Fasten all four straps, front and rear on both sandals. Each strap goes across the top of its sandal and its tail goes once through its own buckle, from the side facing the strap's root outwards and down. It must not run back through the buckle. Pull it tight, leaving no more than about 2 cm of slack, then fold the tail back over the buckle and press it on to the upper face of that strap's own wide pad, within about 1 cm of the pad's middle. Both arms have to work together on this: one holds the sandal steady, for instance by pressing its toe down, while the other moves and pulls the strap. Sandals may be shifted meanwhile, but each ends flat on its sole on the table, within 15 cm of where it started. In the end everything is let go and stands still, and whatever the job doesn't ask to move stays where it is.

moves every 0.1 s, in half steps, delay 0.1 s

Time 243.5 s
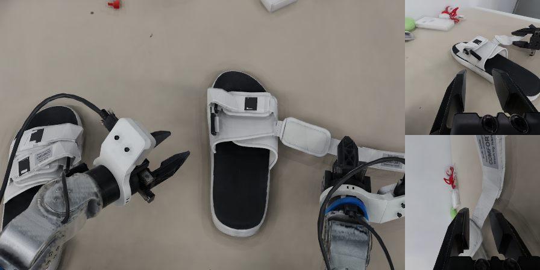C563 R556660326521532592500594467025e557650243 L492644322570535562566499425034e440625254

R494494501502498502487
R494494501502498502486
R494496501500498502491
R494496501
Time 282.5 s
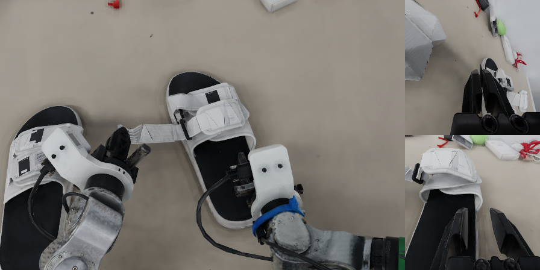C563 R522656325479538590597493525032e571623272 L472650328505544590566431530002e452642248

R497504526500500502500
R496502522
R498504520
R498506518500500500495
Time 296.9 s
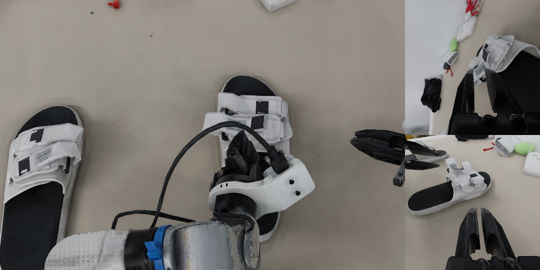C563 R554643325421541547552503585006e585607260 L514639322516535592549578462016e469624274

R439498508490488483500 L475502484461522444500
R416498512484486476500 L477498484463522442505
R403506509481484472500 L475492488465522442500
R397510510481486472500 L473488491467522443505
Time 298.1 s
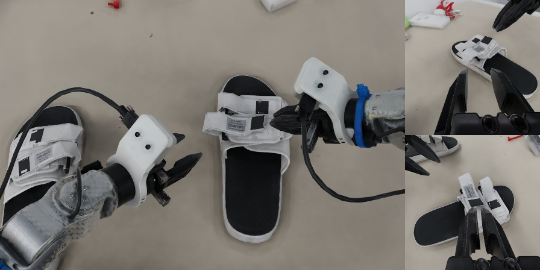C563 R526641330427561530541504591006e575603273 L497641320568542560566501425029e439620257

L496498502
hold
hold
hold
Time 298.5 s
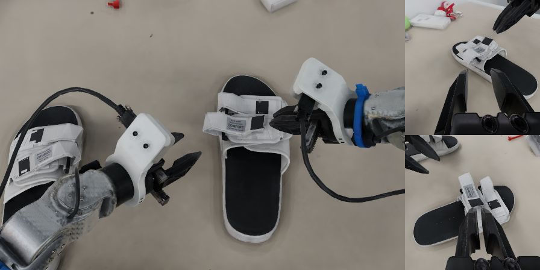C563 R526641330427562530540503591006e575602273 L497641320568541560566501425029e439621257

hold
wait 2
R491502505500496500500 L523512488495498506500
R483504508 L548524477491498509500
R485504513500496500500 L561528470489502513500
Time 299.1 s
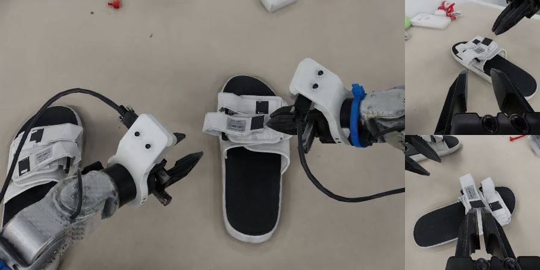C563 R524641330427562529539503592006e574603274 L498641319567542561567500426029e440621257

R491502509 L563534468489504513493
R495502508500498500500 L563538468489502515493
R497500506 L553534471491502511500
R500498504 L544538480493502509500
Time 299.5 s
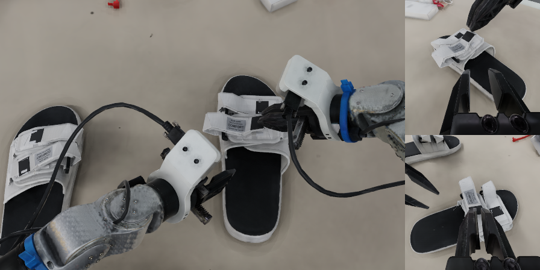C563 R522642332427562527537503593006e572604276 L510646315565551557567499425023e446624262

L541544490495502510500
L536552501497502508500
L521556512501500506500
R502502502 L511558511
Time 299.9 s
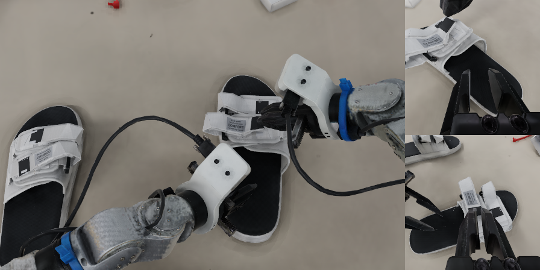C563 R522642332426562527537503593006e571604276 L516654313563555555566498425023e451628265

R502504502 L506562503
R500514500 L499562494
R500524498 L490578483497502508500
R502530498 L486572479493504511500
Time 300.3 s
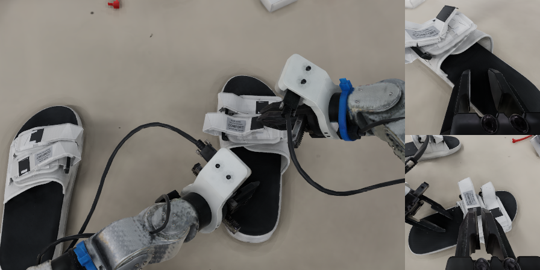C563 R522643332426562527537503593006e571604276 L518659316566548559567499426023e453632263

R506530501 L486568475488504517500
R508530501 L485568470484502519500
R508530501 L483568470482502518500
R510532497 L485566470482502518500
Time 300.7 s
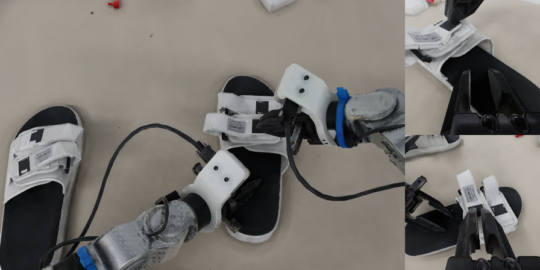C563 R522647332426562527537503593006e571607276 L519659317567544560566500425023e453633262

R511534493 L485566470482502518500
R511528493 L483566470482502518500
R511530491 L483566470482502518500
R513532489 L483566470482502518500
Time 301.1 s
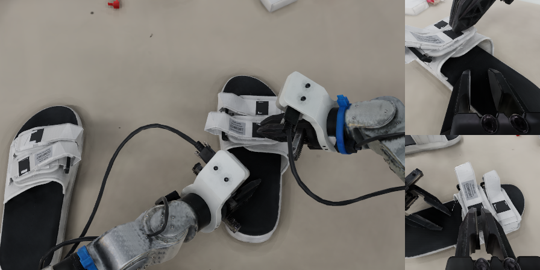C563 R523650332425560528536502593006e571609276 L519659317567544560566500425023e453633262

R515534489 L483566472482502518500
R515536489494502495500 L483566472482500518500
R517540488492502495500 L483566472482500520500
R519544486490504495500 L483566470482502520500
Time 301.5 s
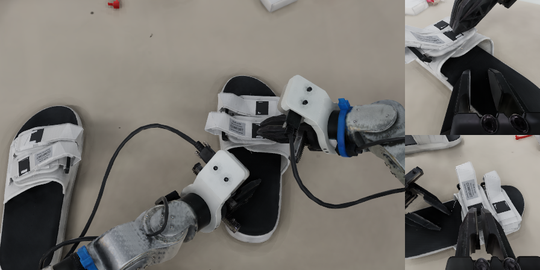C563 R523650332424558528535500594006e572610275 L519659317567544560566500425023e453633262

R522548484489504493500 L483566470484502519500
R522548484489504493500 L485566470484502519500
R522548484487504491500 L485566470482502518500
R522550482485506490500 L483566470482502518500
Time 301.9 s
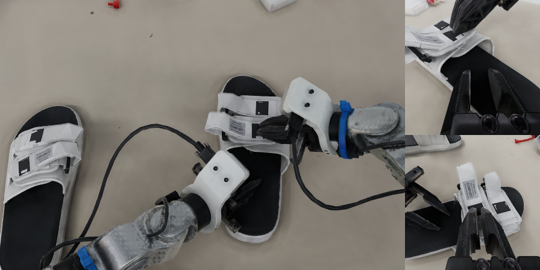C563 R523650332422556529534499594006e572611275 L519659317567543560566500425022e453633262

R522550482485506490500 L485566470482502518500
R522548482485506490500 L483566470482502520500
R522548482485506490500 L483566470482502520500
R522548482485506489500 L483566470482502518500
R522548482485506489500 L483566470482502518500
R522548482485506490500 L485566470482502518500
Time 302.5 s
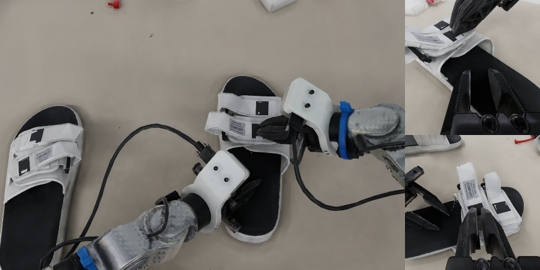C563 R523650332422555529534498594006e572611275 L519659317567543560566500425022e453633262

R522548482485506490500 L483566470482502518500
R522548482485506490500 L483566472482500520500
R522548482485506490500 L483566470482500518500
R522548482485504490500 L483566470482502518500
R515528487485504490500 L487536473482502518500
R511508493485506489500 L488506475482502520500
R515490493485506490500 L481482470482502518500
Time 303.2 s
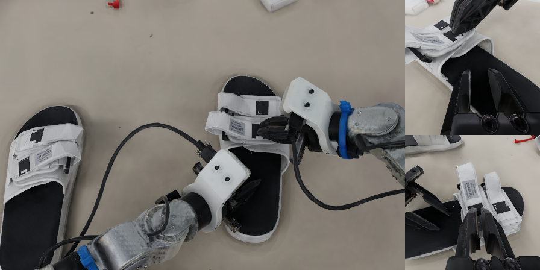C563 R523650332423557529534499594006e572610275 L518659317566547559566501425022e453632263

R520472496489504493500 L481456470489502511500
R533458489496504500500 L475438469496496502500
R542450482499506506500 L473426471502492496500
R555458473501510512518 L464444474504486496505
